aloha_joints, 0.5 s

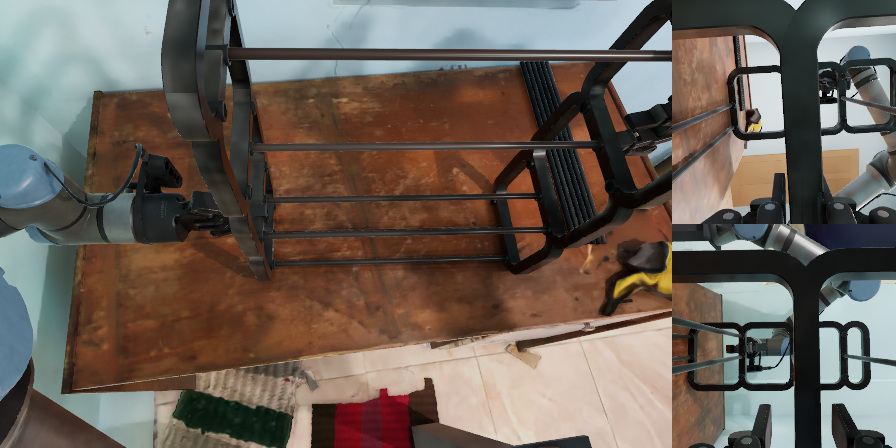R joints -113 -122 -79 -158 152 90, 468 -393 302, -12 99 1, -1 -1 100, 42. L joints -67 -119 -110 -131 27 92, 462 101 159, -5 -100 1, -5 1 100, 20. Camera 207 42 728, 37 -9 -93, -12 -99 5
[-1.167, -2.068, -1.922, -2.284, 0.474, 1.609, 0.23, -1.966, -2.125, -1.383, -2.761, 2.655, 1.573, 0.48]

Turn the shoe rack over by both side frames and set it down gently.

[-1.167, -2.068, -1.922, -2.284, 0.474, 1.609, 0.00, -1.949, -2.111, -1.402, -2.764, 2.669, 1.579, 0.49]
